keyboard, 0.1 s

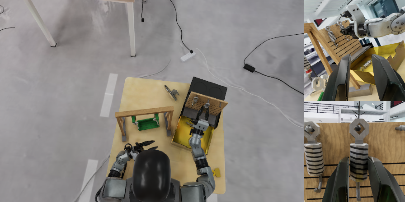R 282 875 362, 31 -32 90, 95 3 -32, 20. L 32 940 194, 91 -28 30, 40 49 -78, 26. Camera 1073, 2 91 42, 100 -2 0

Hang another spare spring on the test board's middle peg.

R> w1 x20 L> x1
